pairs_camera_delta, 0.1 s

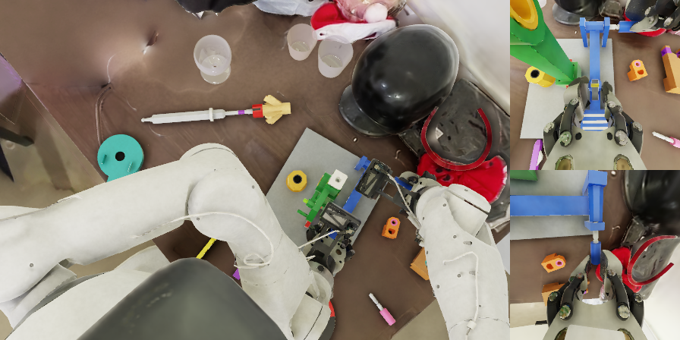R 302 36 1210, -8 -19 98, 49 -86 -12, 15. L 171 104 1209, 42 -58 70, 86 50 -9, 22. Camera 1264, 0 -17 -98

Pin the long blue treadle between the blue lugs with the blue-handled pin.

R: position x=-6 y=-3 z=+1 rotation rx=+0.1 ry=-0.1 rz=-0.1 grip=-15 | L: position x=+0 y=+0 z=+0 rotation rx=-0.1 ry=-0.1 rz=+0.0 grip=-22
